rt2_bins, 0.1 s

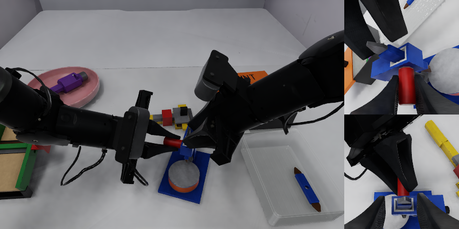R 274 -67 132, 23 66 -71, 95 -33 1, 33. L 291 -30 90, 17 -88 -45, -67 23 -70, 15. Camera -2 -16 427, 74 -4 -67, -5 -100 0

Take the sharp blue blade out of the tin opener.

0 128 129 127 128 128 128 171 128 128 128 128 128 128 255
